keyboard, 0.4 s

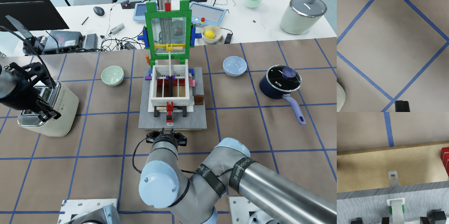R -35 574 178, 1 80 60, -99 -6 9, 31. L -405 462 208, 0 100 0, 70 0 -71, 1. Camera 795, -5 91 41, 100 6 0

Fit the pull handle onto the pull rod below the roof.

R> a1 f60 s43 k19 e15 j5 x1 L> x1
